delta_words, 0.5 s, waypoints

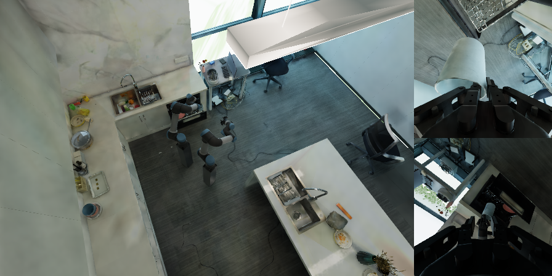R 208 2391 1509, -38 56 74, -55 51 -66, 31. L -100 2556 1885, 56 82 11, 10 -19 98, 9. Camera 2987, 0 89 45, 100 0 0

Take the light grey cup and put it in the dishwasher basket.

R open 1 L left 200 down 78 away 36 tipnear 9 ccw 16 tipright 1 close 8
